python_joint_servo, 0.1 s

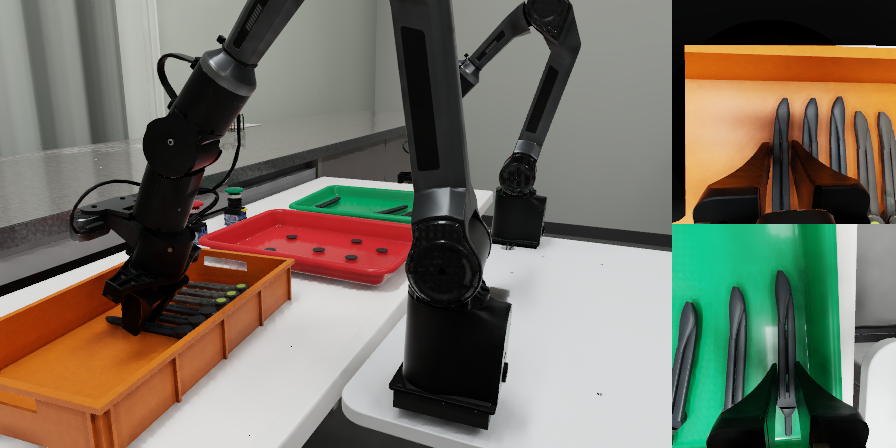R joints 4 80 -26 -19 46 112, 165 -332 21, 0 -21 -98, -100 4 -1, 12. L joints 3 104 -47 -6 13 1, 355 309 19, 40 4 -91, 8 -100 -1, 20. Camera -89 745 293, 39 -88 -27, -91 -41 0
right.servo_j([0.065, 1.396, -0.457, -0.333, 0.797, 1.947])
right.gripper.move(0.012)
left.servo_j([0.051, 1.813, -0.813, -0.111, 0.231, 0.021])
left.gripper.move(0.020)

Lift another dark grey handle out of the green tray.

right.servo_j([0.045, 1.313, -0.515, -0.280, 0.903, 1.875])
right.gripper.move(0.000)
left.servo_j([0.056, 1.734, -0.865, -0.107, 0.361, 0.004])
